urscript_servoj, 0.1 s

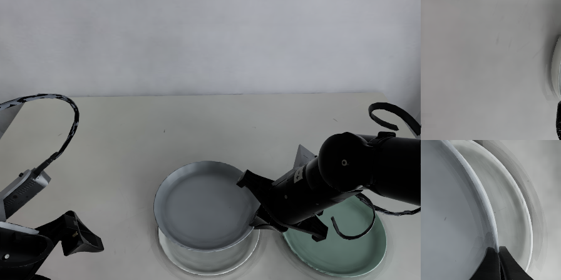R joints 31 94 -52 26 34 37, 266 -65 73, 18 43 -89, -36 -81 -46, 3. L joints 1 61 -26 -39 46 -3, 189 206 81, 25 -40 -88, 43 -77 47, 93. Camera 17 -1 509, 70 2 -71, 2 -100 -1
servoj([0.5458, 1.6437, -0.9085, 0.4559, 0.5856, 0.6523]) # right
rq_move(247) # right
servoj([0.0215, 1.0644, -0.4521, -0.6828, 0.8085, -0.0590]) # left
rq_move(3) # left

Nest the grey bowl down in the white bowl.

servoj([0.5571, 1.6429, -0.8927, 0.4729, 0.5599, 0.6445]) # right
rq_move(255) # right
servoj([0.0731, 1.0606, -0.4332, -0.6993, 0.8432, -0.0298]) # left
rq_move(0) # left
